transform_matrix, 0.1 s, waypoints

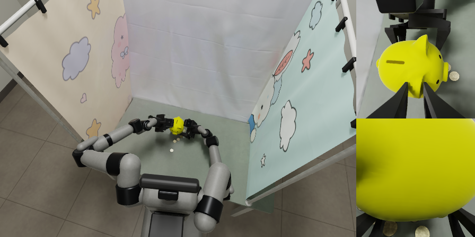R 480 -17 55, 23 86 -45, 97 -18 16, 72. L 449 50 145, 27 -68 -69, -93 1 -37, 18. Camera -147 -32 1242, 51 3 -86, 8 -100 1
right matrix: -0.060 0.971 0.231 0.480 0.475 -0.176 0.862 -0.017 0.878 0.161 -0.451 0.055; gripper: 0.072
left matrix: -0.261 -0.927 0.268 0.449 -0.737 0.013 -0.676 0.050 0.623 -0.374 -0.687 0.145; gripper: 0.018

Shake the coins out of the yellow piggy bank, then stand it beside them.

right matrix: -0.034 0.982 0.187 0.484 0.457 -0.151 0.876 0.002 0.889 0.116 -0.444 0.060; gripper: 0.062
left matrix: -0.210 -0.946 0.249 0.457 -0.750 -0.008 -0.662 0.063 0.628 -0.325 -0.707 0.149; gripper: 0.010
